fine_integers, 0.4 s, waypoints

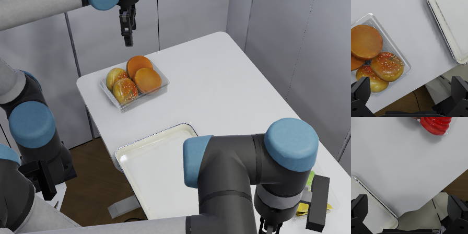R 333 -300 339, 3 -1 -100, -68 -73 -1, 85. L 333 385 297, -3 -18 -98, -45 -87 18, 85. Camera 1 -580 1157, 28 57 -77, 90 -44 0
33267,-30014,33853,-29244,11462,-446,8500,33347,38505,29691,28740,-6914,212,8494

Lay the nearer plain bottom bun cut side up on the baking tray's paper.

33261,-30011,33840,-29244,11462,-441,8500,34569,50913,19451,26363,-675,524,8494
